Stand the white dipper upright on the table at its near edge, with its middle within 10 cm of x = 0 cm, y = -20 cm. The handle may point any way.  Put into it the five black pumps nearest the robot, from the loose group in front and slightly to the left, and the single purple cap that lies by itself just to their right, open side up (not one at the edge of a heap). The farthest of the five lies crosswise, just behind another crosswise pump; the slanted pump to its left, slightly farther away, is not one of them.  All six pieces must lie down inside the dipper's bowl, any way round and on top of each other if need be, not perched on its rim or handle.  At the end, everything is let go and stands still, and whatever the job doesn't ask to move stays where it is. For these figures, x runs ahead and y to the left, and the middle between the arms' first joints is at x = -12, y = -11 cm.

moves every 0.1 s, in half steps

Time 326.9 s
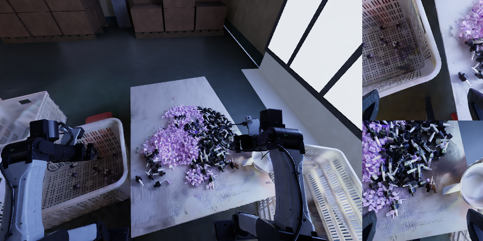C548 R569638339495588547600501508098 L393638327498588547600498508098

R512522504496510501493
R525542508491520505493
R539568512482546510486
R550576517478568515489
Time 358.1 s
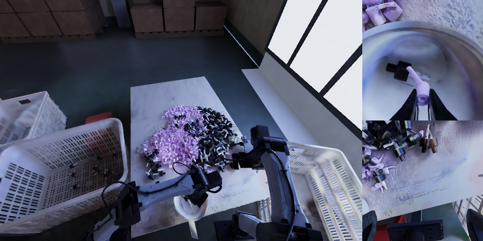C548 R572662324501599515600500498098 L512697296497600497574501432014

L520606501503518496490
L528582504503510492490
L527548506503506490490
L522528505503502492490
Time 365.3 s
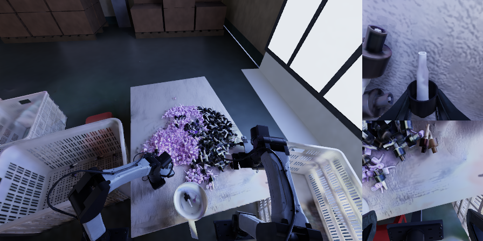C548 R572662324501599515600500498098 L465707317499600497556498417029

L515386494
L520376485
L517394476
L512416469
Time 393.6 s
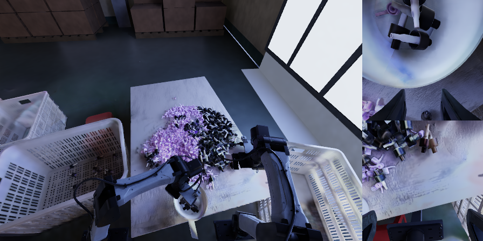C548 R572662324501599515600500498098 L489687304494600495442493419040

L378500578507510493500
L384516581507512491500
L385524583509512491500
L390528581511512491500
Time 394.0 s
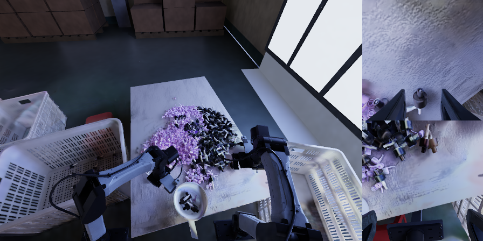C548 R572662324501599515600500498098 L470691314494600493442491419040

L394528580511514491500
L418520567513514492500
L440510554513514492500
L471498530513514494500
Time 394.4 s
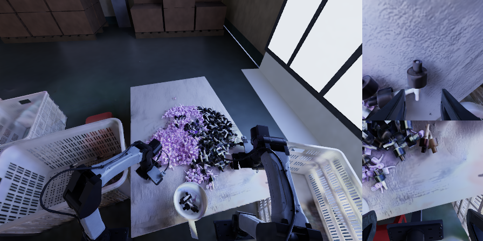C548 R572662324501599515600500498098 L453698326496600493441492419040

L492490515511512495500
L501486506510508497500
L502484502508506497500
L500484500508504499500
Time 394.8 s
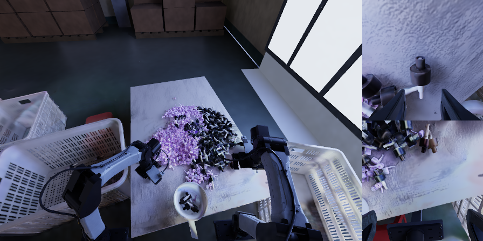C548 R572662324501599515600500498098 L452698327497600495438494421040

L500484500508502499500
L500486500506502499500
L498494500
hold
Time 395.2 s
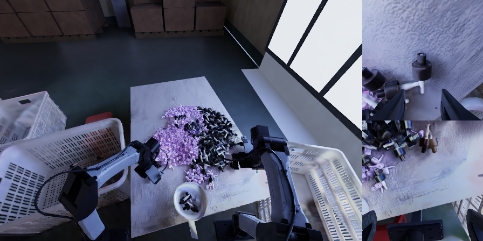C548 R572662324501599515600500498098 L452696327498600498438497422040

hold
hold
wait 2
L504520501500500500507
L508542503500500500507
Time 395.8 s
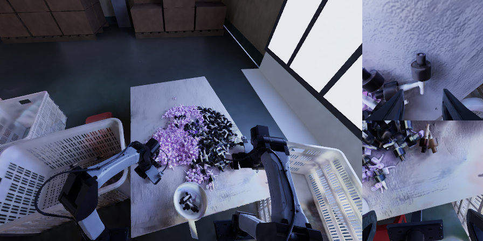C548 R572662324501599515600500498098 L452697327498600498438497422045

L506562503
L505574505
L505570507
L505558509
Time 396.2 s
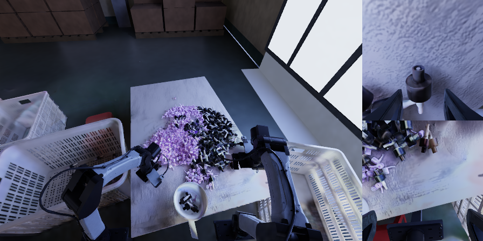C548 R572662324501599515600500498098 L452706326498600498437497422047

L507536509
L505522507
L502518502
L500518500
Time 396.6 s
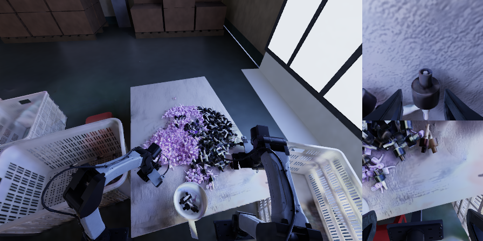C548 R572662324501599515600500498098 L453707328499600500437500422047

L498518498
L499518496495498503500
L499516496495498503460
L498510498498498502460
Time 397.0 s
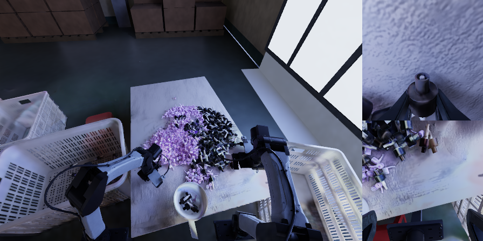C548 R572662324501599515600500498098 L453709328498600499437498422028

L498504498498498500473
L498504498498498500473
L498504500498498500473
L498488500
L498472498
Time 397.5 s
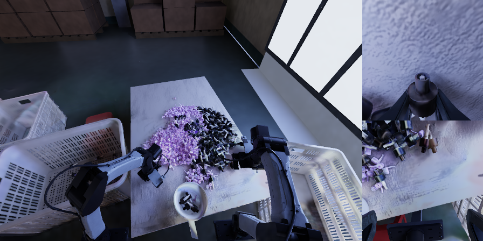C548 R572662324501599515600500498098 L453709327498600499437498422028

L500438498
L504404499
L517384492
L527376478
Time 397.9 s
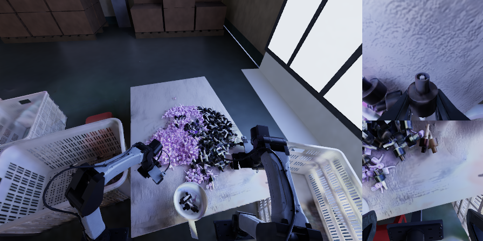C548 R572662324501599515600500498098 L455700329498600498438497422028

L527394467
L521414467
L504442474
L497458481
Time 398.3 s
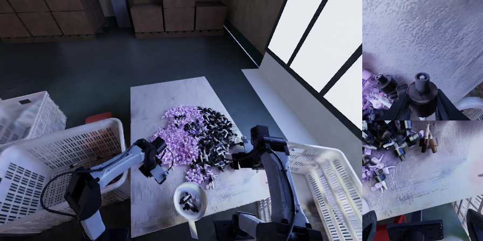C548 R572662324501599515600500498098 L459691325497600497437495422029

L495466489
L499466494
L500466498505500497490
L502466498507500495490
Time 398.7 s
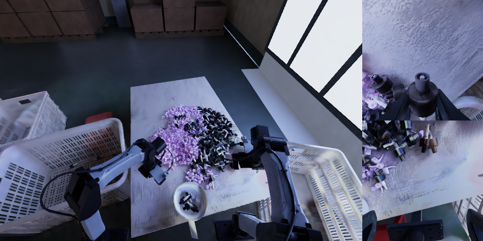C548 R572662324501599515600500498098 L458690325496600496438494422029

L502470498507500495490
L502478498
L502490500
hold
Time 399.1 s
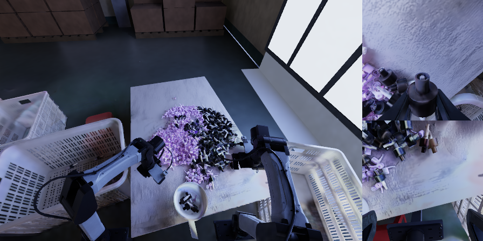C548 R572662324501599515600500498098 L458686324498600499438498422029

L500504500
L500506500
L500506500
L500506500
L500506500
L500506500
L500506500
L500506500
L500506500
L526502489498502502490
L549498479
L595492459498508500490
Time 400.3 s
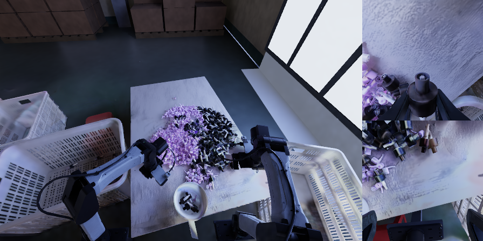C548 R572662324501599515600500498098 L461687323498600499437498423029

L625484445500510500490
L642482435500510500490
L645486432498508502490
L641494431495506503490
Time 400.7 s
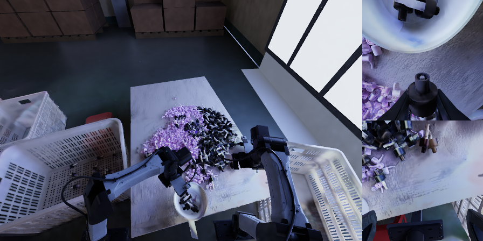C548 R572662324501599515600500498098 L489684312500600501428500431029

L637498430495504505490
L627524433495502505490
L616548436495502507490
L567586457495498509490
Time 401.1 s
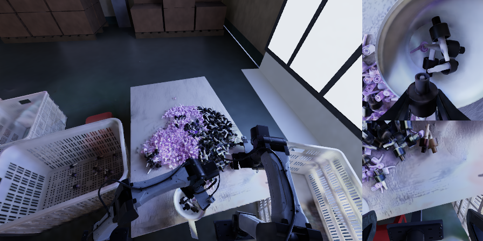C548 R572662324501599515600500498098 L513688301500600501423500436029

L529610480495494507490
L501596496497494506490
L505574511500494498490
L518538517503496490490
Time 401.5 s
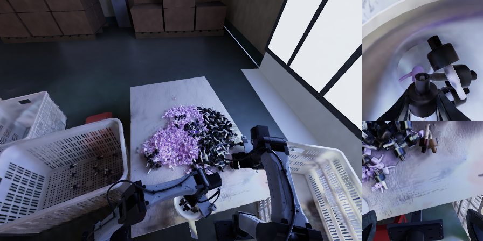C548 R572662324501599515600500498098 L513702298494600499424495435029

L514524514503496492490
L507518511
L507518509
L507514509500496498514
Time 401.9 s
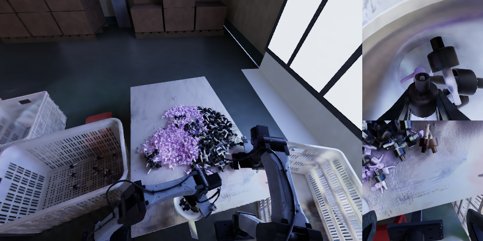C548 R572662324501599515600500498098 L513702298495600499424496435029

L507510509500496498512
L507508509500498498511
L499506508
L497506506
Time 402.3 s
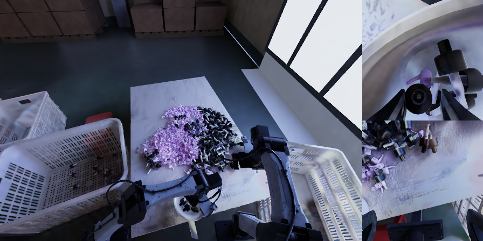C548 R572662324501599515600500498098 L515703298498600500424498435040

L495506505
L495506505
L495506505
L495506505
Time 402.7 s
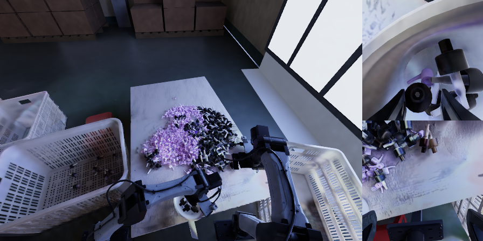C548 R572662324501599515600500498098 L515703299497600500425498434040

L495504503
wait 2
L500496498
L500496498
L500496498
hold
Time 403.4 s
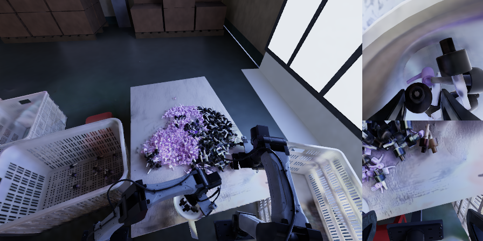C548 R572662324501599515600500498098 L514704299497600499425497434040

hold
hold
hold
hold
L502478500
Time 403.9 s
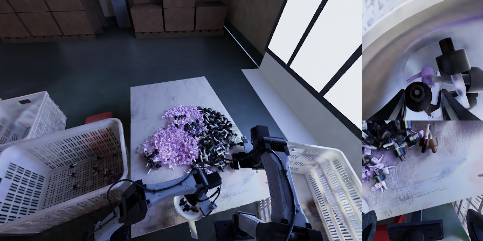C548 R572662324501599515600500498098 L514703299497600499425497434040

L500458500
L496414499
L488384496
L444378494497500504506
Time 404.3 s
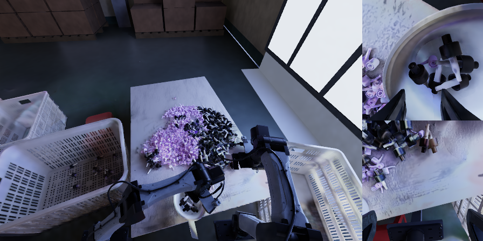C548 R572662324501599515600500498098 L517689300502600501425502434041

L400392492497500508506
L348428493494500513521
L335430499499500506518
L338434503503502496527
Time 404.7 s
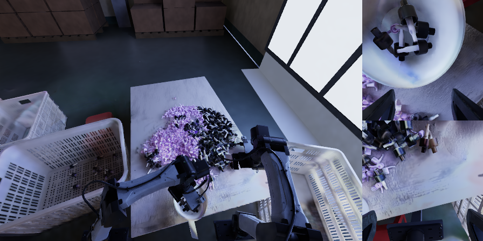C548 R572662324501599515600500498098 L494679299493600497427492432067

L352442505505504491518
L363454509506506489525
L368462508505506491517
L396472506505506493511
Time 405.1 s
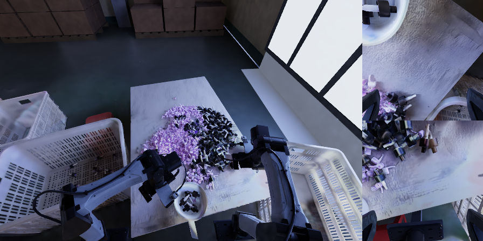C548 R572662324501599515600500498098 L470671300495600497428494431097

L423478503505508495500
L458488498505508497500
L476496497502508498500
L486498496
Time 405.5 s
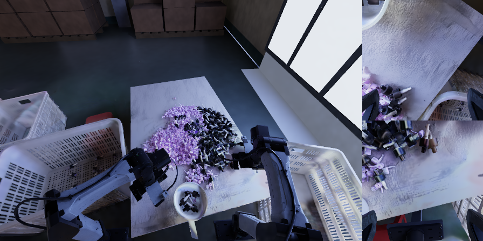C548 R572662324501599515600500498098 L464670301497600498426496433098

L490496497
L490496497
L490496497
L492494499
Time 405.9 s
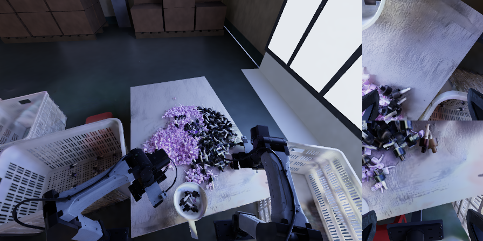C548 R572662324501599515600500498098 L463670300497600498425496434098

L496494499
hold
hold
hold
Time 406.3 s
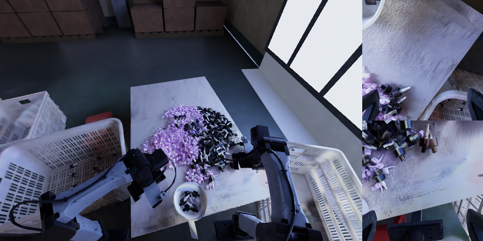C548 R572662324501599515600500498098 L462669300498600498425497434098

hold
hold
hold
hold
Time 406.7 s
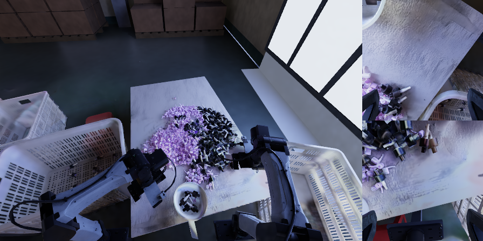C548 R572662324501599515600500498098 L462669300498600499425497434098

hold
hold
hold
hold
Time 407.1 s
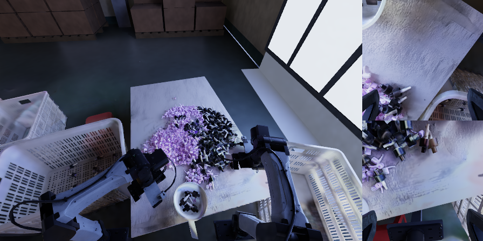C548 R572662324501599515600500498098 L463669300498600499425498434098

hold
hold
hold
hold
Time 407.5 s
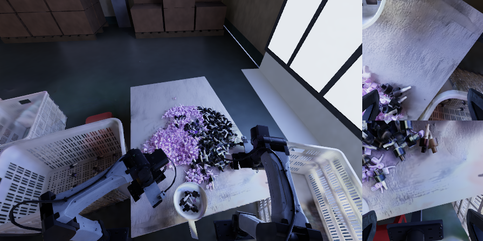C548 R572662324501599515600500498098 L462669300498600499425498434098

done
